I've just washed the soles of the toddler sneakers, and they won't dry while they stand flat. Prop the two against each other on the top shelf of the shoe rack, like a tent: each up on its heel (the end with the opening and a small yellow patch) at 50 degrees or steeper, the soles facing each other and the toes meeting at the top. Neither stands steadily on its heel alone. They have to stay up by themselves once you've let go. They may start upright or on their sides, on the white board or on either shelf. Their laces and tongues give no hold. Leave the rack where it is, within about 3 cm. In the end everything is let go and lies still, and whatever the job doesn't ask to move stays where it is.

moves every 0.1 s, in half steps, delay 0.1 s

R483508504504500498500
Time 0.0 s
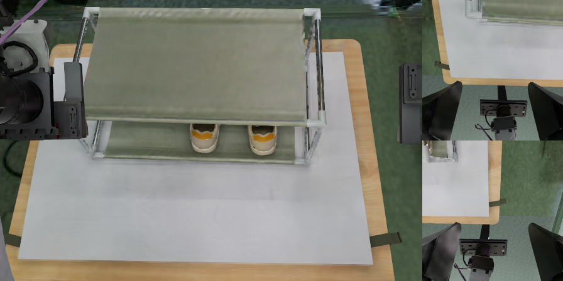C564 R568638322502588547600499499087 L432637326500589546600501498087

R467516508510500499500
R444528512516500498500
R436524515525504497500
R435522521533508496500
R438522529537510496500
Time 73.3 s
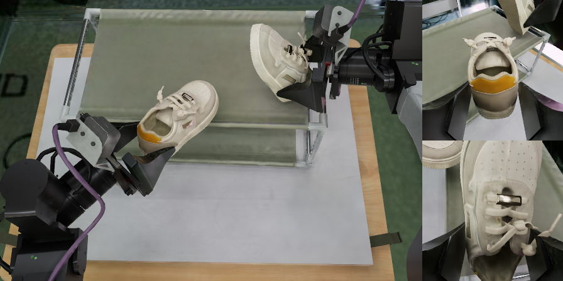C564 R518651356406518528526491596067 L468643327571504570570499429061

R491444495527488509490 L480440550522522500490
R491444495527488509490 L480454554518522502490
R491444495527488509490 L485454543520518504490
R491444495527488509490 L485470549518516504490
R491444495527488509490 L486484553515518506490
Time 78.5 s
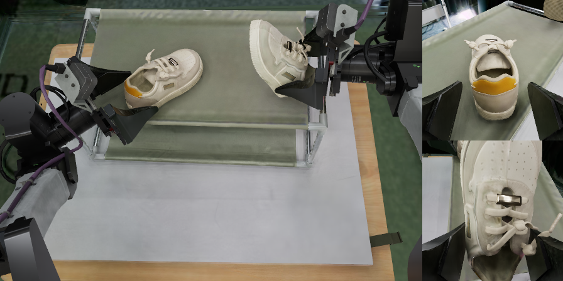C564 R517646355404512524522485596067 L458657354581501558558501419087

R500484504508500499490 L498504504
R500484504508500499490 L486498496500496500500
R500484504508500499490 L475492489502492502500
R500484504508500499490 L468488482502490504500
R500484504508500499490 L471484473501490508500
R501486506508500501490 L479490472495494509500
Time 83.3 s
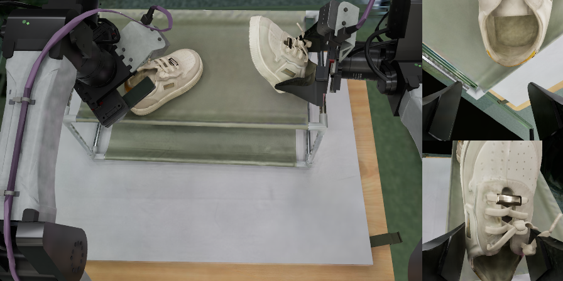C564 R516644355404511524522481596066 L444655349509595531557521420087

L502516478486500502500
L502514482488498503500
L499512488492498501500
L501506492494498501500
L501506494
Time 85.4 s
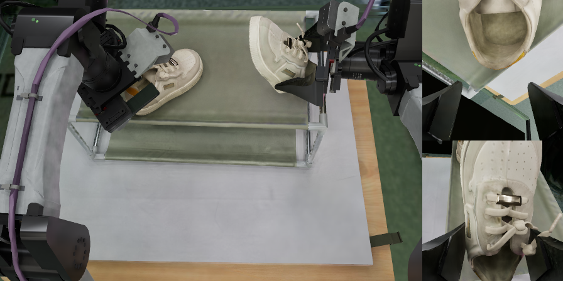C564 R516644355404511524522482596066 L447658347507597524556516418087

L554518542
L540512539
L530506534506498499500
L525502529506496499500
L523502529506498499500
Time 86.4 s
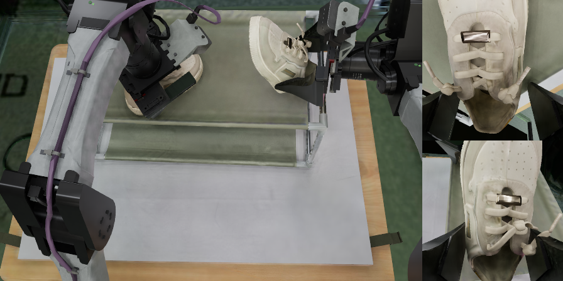C564 R516644355404511524522482596066 L459663355508597522554515417087

L518502522
L514500520
L508498517
L502496514
L501496512
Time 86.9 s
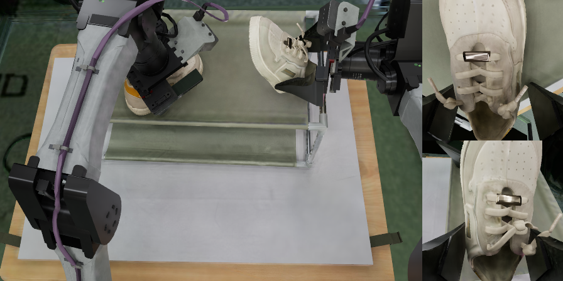C564 R516644355404511524522482596066 L461664356508597522554515417087

L501496512
L501496512
L501496512
L501496512
L501496512
L501498510
L501500510
L499500510
L499500508
L499500508
L499500508
L499500508
L499500508
L499500508
L499500508
L499500508
L499500508
L501500508
L501500508
L499500508
L499500506
L499500506
L499500506502500500460
L499500506502500500460
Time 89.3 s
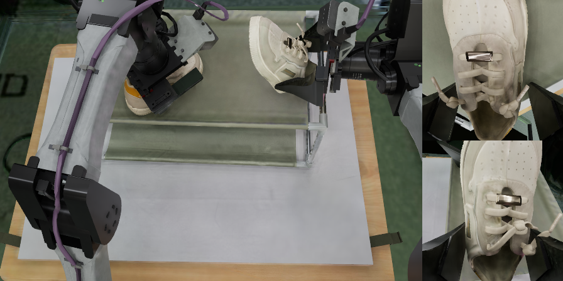C564 R516644355404511524522482596066 L461664357508597523554515417079

L499500506502500500460
L499500506502500500460
L501500506502500500460
L501500506502500500460
L501500506
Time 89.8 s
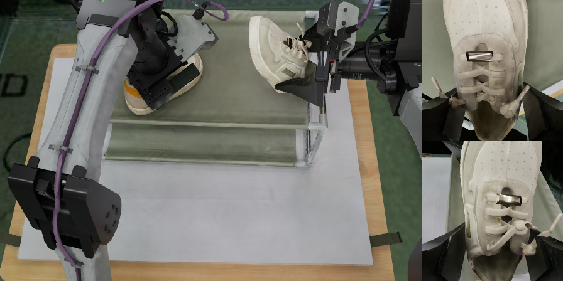C564 R516644355404511524522482596066 L461664357507597524554516418068

L501500506
L501500506
L500500504
L500500504
hold
L500500504
L500500504
L500500504
L502500504
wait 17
L479488486
L461476470
L443464453500502498490
L426450438
L420440425498502498490
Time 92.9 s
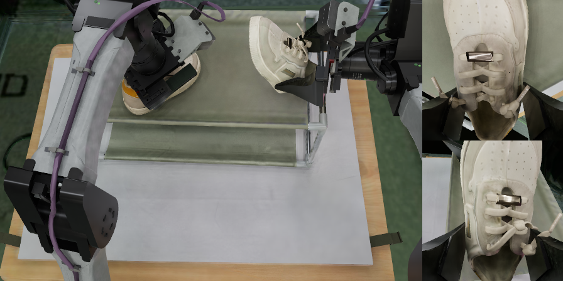C564 R516644355404511524522482596066 L457663357507596525555517418068

L456422427508512485490
L496412425513522471490
L531414437515530459490
L551422453515534453490
L562436471516534449490
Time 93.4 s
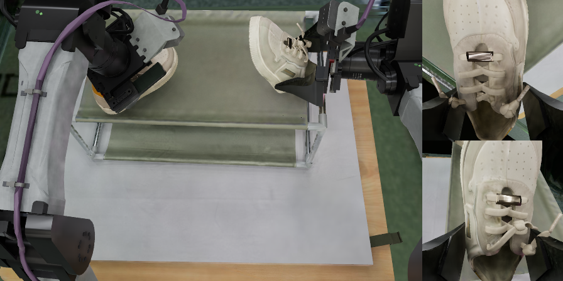C564 R516644355404511524522482596066 L452652352520592534552519417068

L568438483516536447490
L567434493520534444490
L567428497524536442490
L564426499526536443490
L565426497526536443490
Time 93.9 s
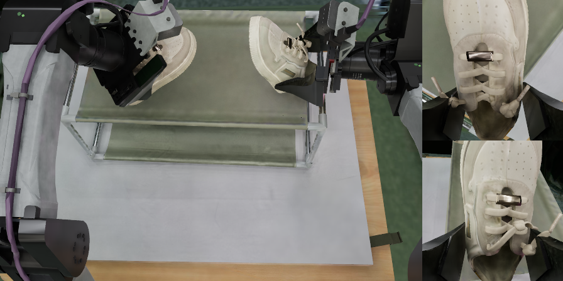C564 R516644355404511524522482596066 L462647355549580535543513411068

L565432493526538443490
L566440487525538440490
L566452485525538440490
L566452483529536441490
L562446481533534441490
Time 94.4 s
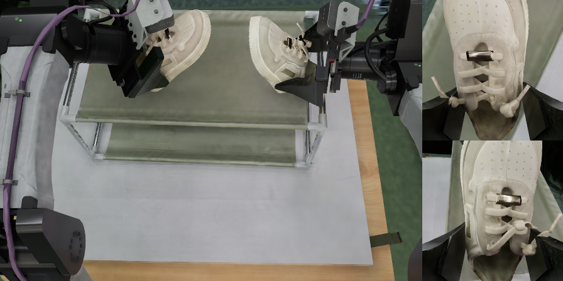C564 R516644355404511524522482596066 L471648359574559532532510406068

L559438478537534442490
L549436475536530446490
L541438472532528451490
L538442468527526459490
L534444468522524466490
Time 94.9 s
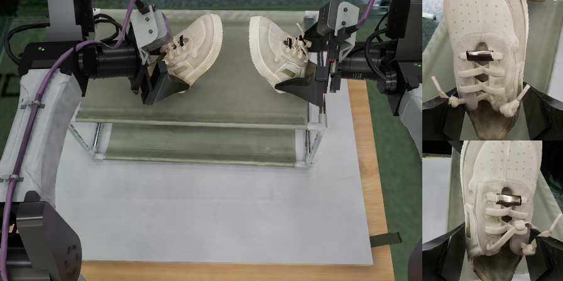C564 R516644355404511524522482596066 L479651360589536528524515404068

L528446463517522472490
L524444460513518477490
L523448458508518481490
L521452456506516483490
L525458454504518484490
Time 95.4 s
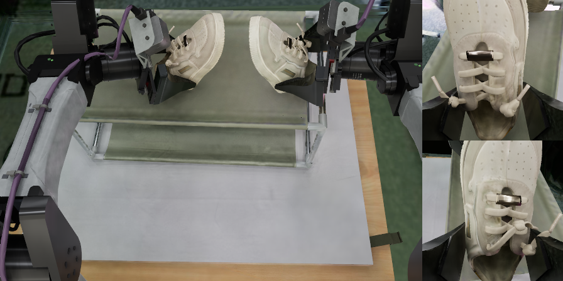C564 R516644355404511524522482596066 L481651361592529526522519404068

L527466453502518484490
L527464455500518486490
L521464456500516486490
L517462458499514488490
L515464459499514488490
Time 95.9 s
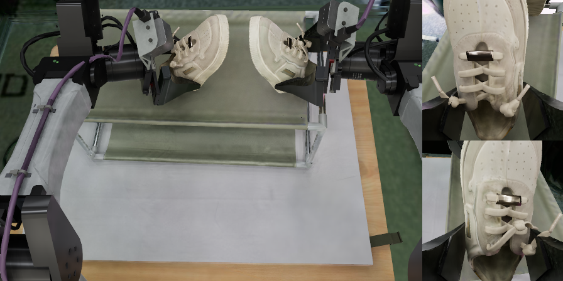C564 R516644355404511524522482596066 L483651361593527524520519404068

L513464459499514488490
L513464459499514488490
L513464459499514488490
L513464459499514488490
L513464459499514488490
L512466461499512490490
L510468463499510490490
L510468463499510490490
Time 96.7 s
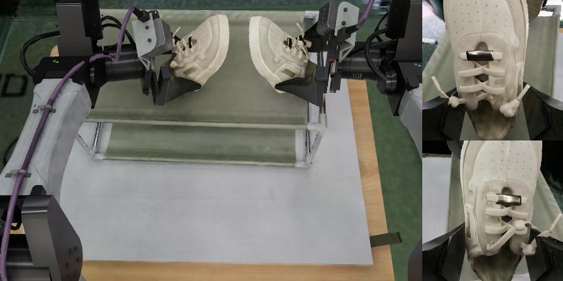C564 R516644355404511524522482596066 L483651360594526523519518403068

L510468463499510490490
L510468465501510490490
L510468465501510490490
L510466465501510490490
L510464465501510490490
L510464465503510492490
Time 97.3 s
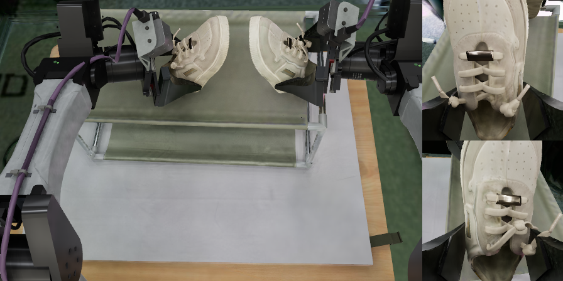C564 R516644355404511524522482596066 L483651360594526523519517403067

L510464467503510492490
L510464467503510492490
L510464465503510492490
L510464467503510492490
L510464465503510492490
L510464465503510492490
L510464465503510492490
L510464467503510492490
L510464467503510492490
L507470469501510492490
L507476471499508492490
L507478473499508494490
L505478474499508494490
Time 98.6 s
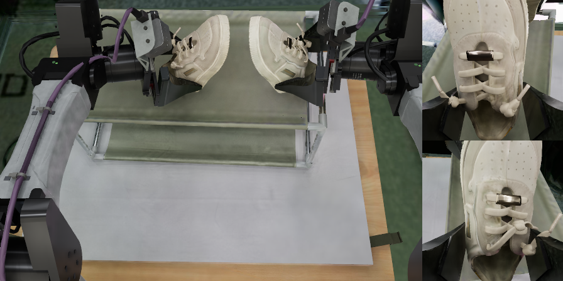C564 R516644355404511524522482596066 L484649359595524522518518403067

L505478474501506494490
L505480474499506494490
L505480474499506494490
L505480476501506494490
L505480476499506494490
R496506500498498498490 L509488473496508496490
R492512499 L513492471494508495490
R490518501494498497490 L515498470492510495490
R486520500492498497490 L518504468492510497490
R484524500491496495490 L516510468490510497490
R484522500492496495490 L515514470488510497490
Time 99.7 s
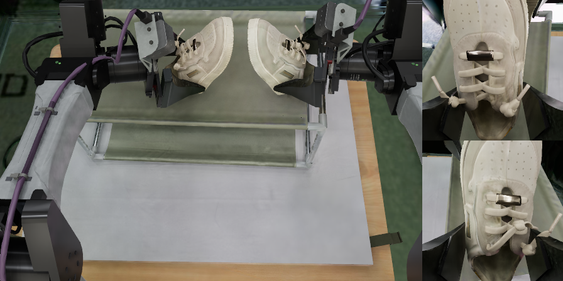C564 R515646355403512523521484597066 L486649357595525519515518403067

R490516501494498495490 L511514471488508497490
R492518499494500495490 L507518475486508496490
R496518500494500495490 L504522478486506496490
R496522502492500497490 L504524480484506496490
R496524502492502497490 L504528480484506496490
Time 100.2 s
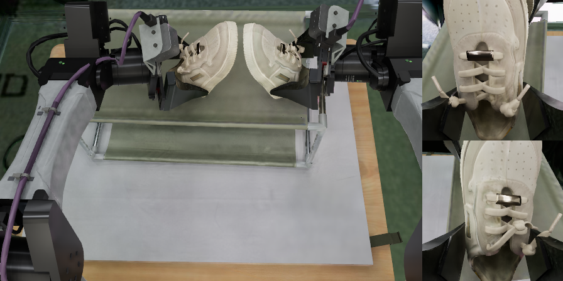C564 R514648355403513521519486597066 L486650356595525518514517402067

R496518502494502497490 L504528482484506496490
R496514500 L504526482484506496490
R496514500 L504526482484506496490
R496514500 L506524483486506496490
R496514500 L506522483486506496490
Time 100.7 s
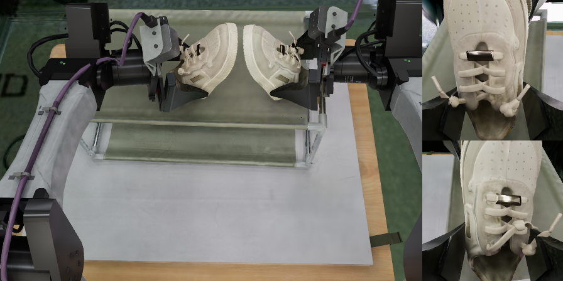C564 R514649356403513521519487597066 L486651356595525518514516402067

R496514500 L504522482486506496490
R496512500 L504522482486506496490
R496512498 L504520484486504496490
R498510498 L504520484486504496490
R500508498 L504520484487504494490
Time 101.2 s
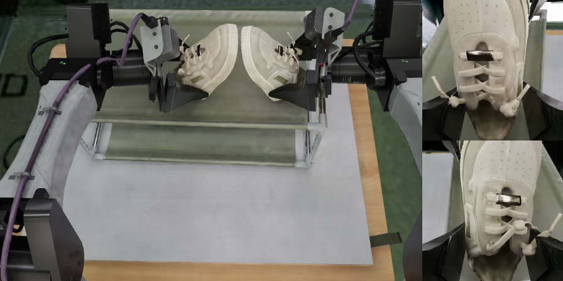C564 R514651356403515521520488597066 L486651356595526517514516402067

R500504500 L504520484487504494490
L504518486489504495490
L505510489491504495490
L505508489491504495490
L505508491491504495490
L505508491491504495490
L505508491492506495490
L505508491492506495490
L505508491492504495490
L505508491492504495490
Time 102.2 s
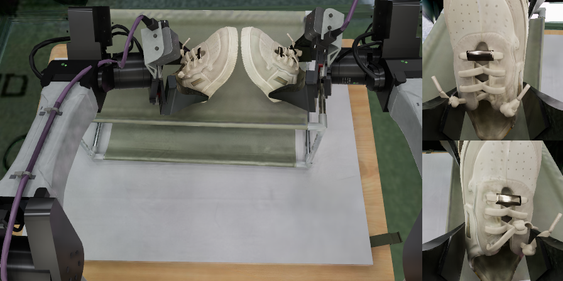C564 R514651356403515521520489597066 L486653355595526517514514402067

L505508491492506495490
L505508491492506495490
L505508491492504495490
L505508491492504495490
L505508491492506495490
R500502500500500500521 L505508491492506495521
R500502500500500500521 L505508491492504495521
R500502500500500500519 L505508491492504495519
L503510490492504497500
L503510488490504497500
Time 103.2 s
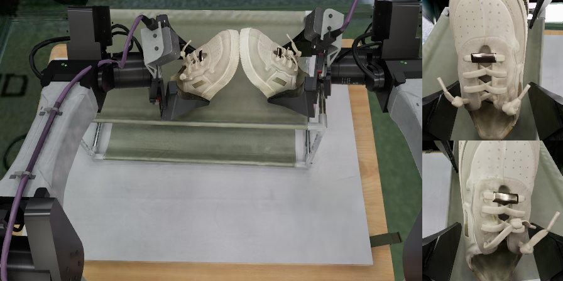C564 R514651356403515522520488597086 L486652355595526517514514402087

L503510488490504497500
L503510488490504497500
R504498496 L501508488490504497500
R506496497 L497506488490502497500
R511494495500502500500 L494504485492502495500
R513492493 L492502485492500495500
R511492493 L492502485492502497500
R509492493 L494502485492502497500
R509492493 L496500485492502497500
R509492493 L496500485492502497500
R509492493 L496500485492502497500
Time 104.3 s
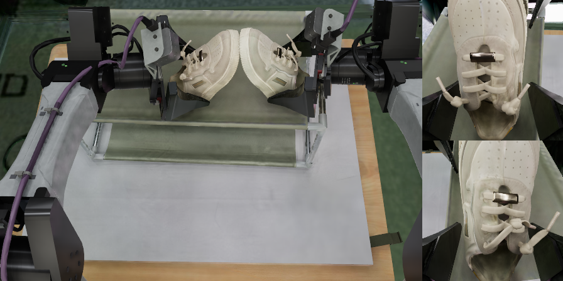C564 R514651356403515522520488597086 L487653355595525517513514402087

R509492493 L494500485492502497500
R509492493 L496500485492502497500
R509490495 L496500485492502497500
R509490495 L496500483492502497500
R509490495 L494500485492502497500
R509490495 L496500483492502497500
R509490495 L496500483490502497500
R509490495 L496500483490502497500
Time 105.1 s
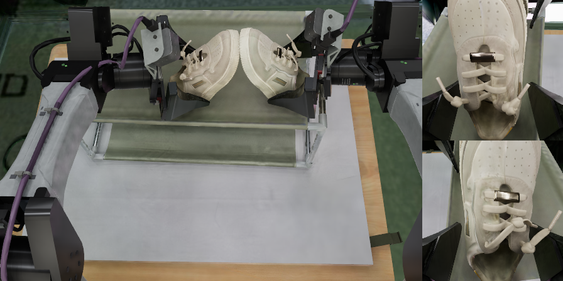C564 R514651355403515521520489597086 L487653355595525517513515402087

R507490495 L496500483490502497500
R503488494 L496500483490502497500
R501488494 L496500483490502497500
R501488494 L495500487492500497500
R501488494 L495498491
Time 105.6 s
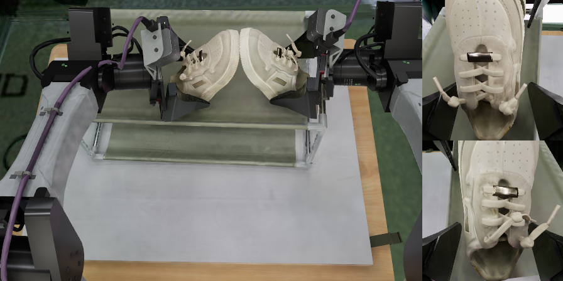C564 R515652355404515522521489597086 L487653354596525515512512402087

R500488496 L494498495
R500488496 L494498495
R500488496 L494498495
R500488496 L494498495
R500488496 L494498495
R500488496 L494498495
R500488496 L496498496
R500488496 L499500494
R500488496 L499500494
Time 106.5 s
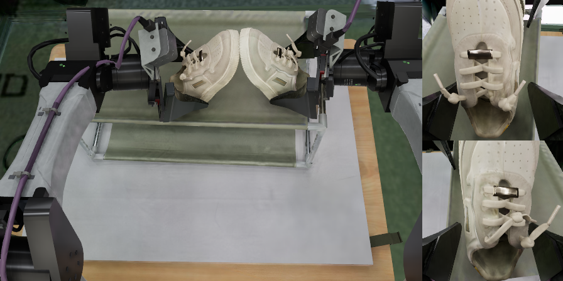C564 R515651355404515522520489597086 L486652354596525516513512402087

R500492498 L499500494
R500496498 L499502494
L499502494
L498502496
R504494498502502500500 L495498493
R510492497 L489494493500498500500
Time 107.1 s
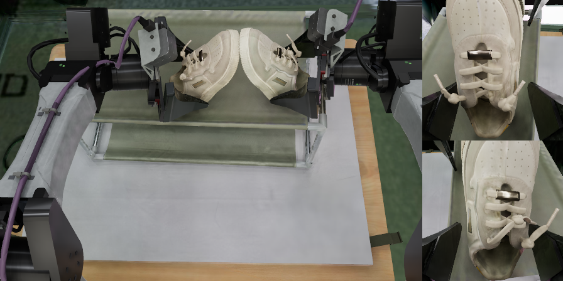C564 R515650355404515522521488597086 L486652354596525516513512402087

R515488494502504500500 L485490490502496498500
R517490494502504500500 L483486490504494498500
R517490494502506500500 L481484490504494498500
R519492494502506500500 L480484498506494501500
R523490496504506500500 L476482501506492501500
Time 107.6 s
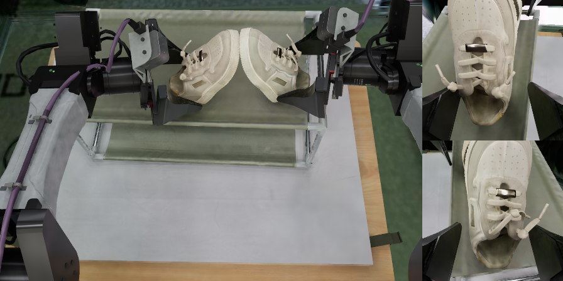C564 R519647354405515526524485596086 L482650352595524519516513402087

R526484501504508500500 L472482501506492501500
R534480500506510499500 L466476500508490501500
R538476498508512499500 L460474500510488501500
R549470495510514499500 L450466495512486501500
R555466492510516499500 L443462492512482501500
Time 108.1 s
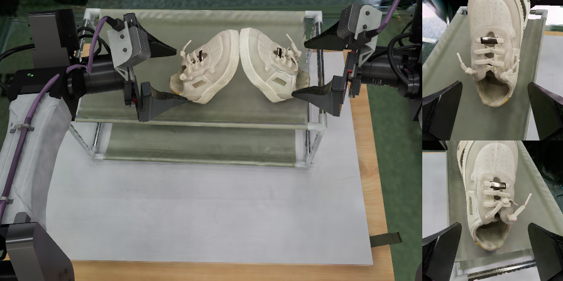C564 R526642353407513534531480593086 L475644353593523528524519405087

R548470487510516499500 L451468485510484501500
R534478482506512499500 L464480480508488501500
R520486482504508498500 L478490481506492501500
R515490490504506498500 L483496486504494500500
R515500492 L485496490502494500500
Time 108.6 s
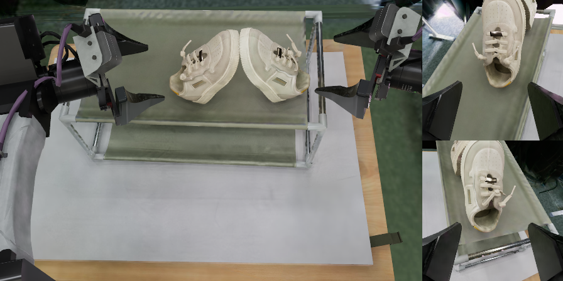C564 R533635350410512542538474589086 L467639350591521537531524408087

R513504493500506500500 L487496492504494500500
R513502493 L487496491504494500500
R511500491500504500500 L487496491504494500500
R513494495502504500500 L487494494504494502500
R506500497 L490496499
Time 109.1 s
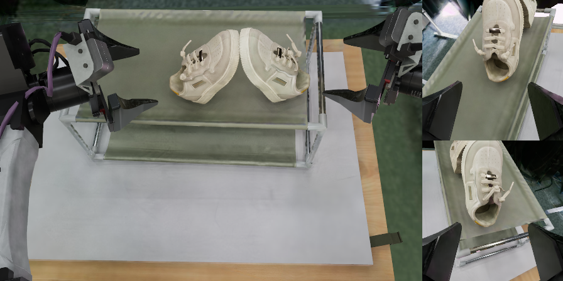C564 R536634348412512546541472587086 L464637347589521540535527410087

R502504498 L494500501
R500508500 L496504502
R500506502 L498504502
R500506502 L498504502
R500506502 L498504502
R500506502 L498504502
R500506502 L498504502
R500506502 L498504502
R500506502 L498504502
R500504502 L498504502
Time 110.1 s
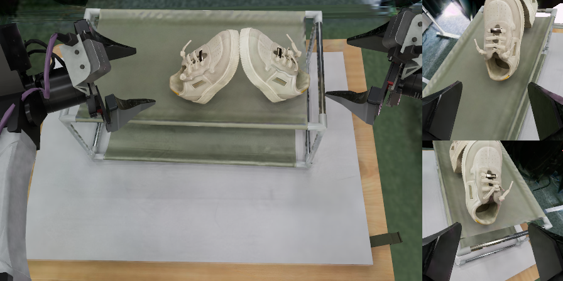C564 R537634347412512546542472587086 L464637347589521541535527410087

L498504502
L498502504
L498502504
L498502504
R502500504 L498502504
L498502504
L498502504
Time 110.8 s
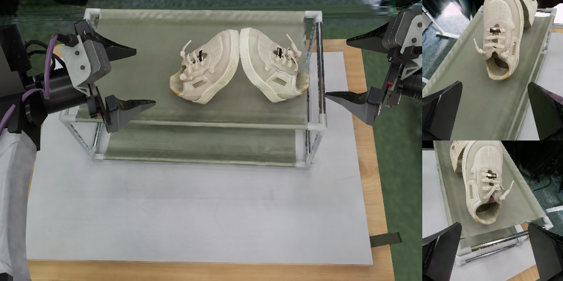C564 R537634347412512546541472587086 L464637347589521541535527410087

L498500504
L498500504
hold
hold
hold
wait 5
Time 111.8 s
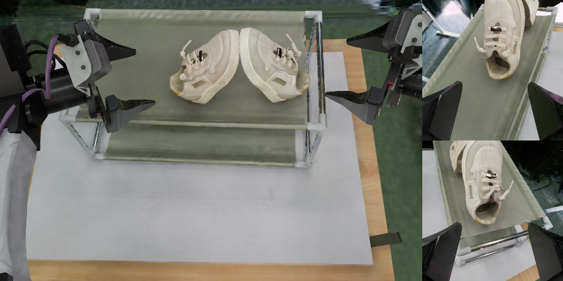C564 R537634347412512546542472587086 L464637347588521541536527410087

hold
hold
hold
hold
hold
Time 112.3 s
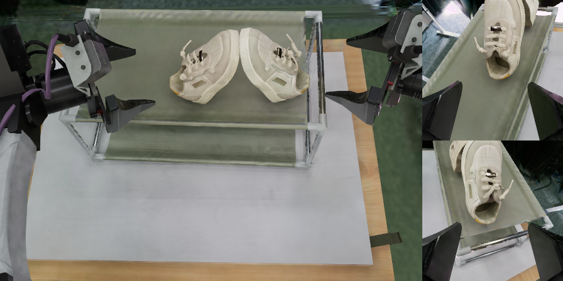C564 R537635347412512546542473587086 L464637347588521542536527410087

hold
hold
hold
hold
hold
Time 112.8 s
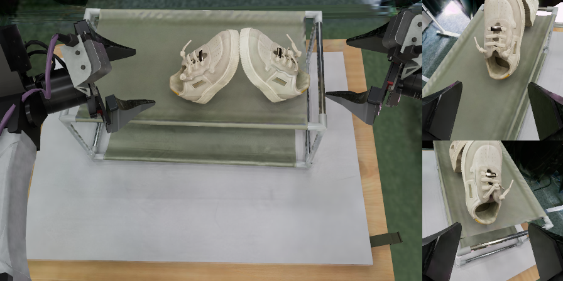C564 R537635347412512546542473587086 L464637347588521542536527410087

done
